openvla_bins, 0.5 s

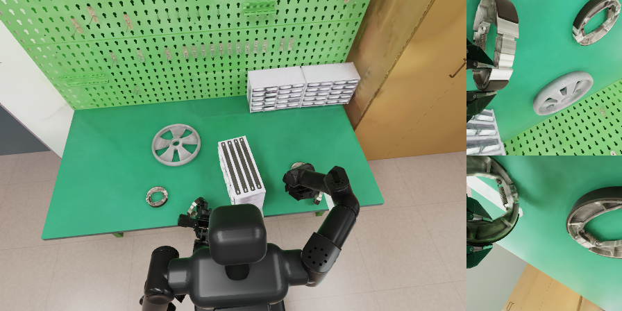R 457 161 1387, 79 -2 61, 25 -90 -36, 26. L -164 236 1355, -24 -52 82, 39 -83 -41, 25. Camera 1371, -2 -52 -85

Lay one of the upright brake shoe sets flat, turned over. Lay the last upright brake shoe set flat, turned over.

114 116 110 129 81 136 0 128 110 115 105 157 105 0
